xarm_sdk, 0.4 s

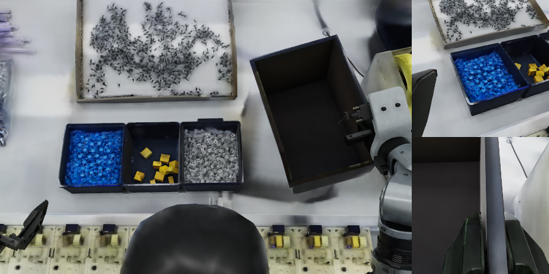R 390 -234 203, 84 19 -51, 27 -96 9, 8. L 221 292 217, 91 -32 -28, -32 -95 5, 82. Camera 0 -2 882, 45 3 -89, 5 -100 -1
right.set_servo_cartesian([389.8, -233.8, 203.5, 170.4, -58.5, 23.9])
right.set_gripper_position(81)
left.set_servo_cartesian([220.8, 291.7, 217.5, 170.7, -73.7, -9.9])
left.set_gripper_position(850)

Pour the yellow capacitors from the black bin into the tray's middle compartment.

right.set_servo_cartesian([387.0, -249.7, 162.7, 184.0, -59.1, 8.0])
right.set_gripper_position(0)
left.set_servo_cartesian([220.8, 291.7, 217.6, 170.8, -73.7, -10.0])
